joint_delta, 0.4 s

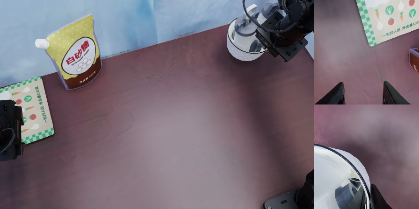R joints -9 97 68 -41 5 59, 367 -383 98, 31 -14 -94, -89 -39 -24, 7. L joints -14 89 76 -63 0 -90, 317 231 163, 24 -7 -97, 94 -23 24, 40. Camera 49 37 710, 39 -14 -91, -34 -94 0

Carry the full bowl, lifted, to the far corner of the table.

R426561575466543562493 L500500500500500500499
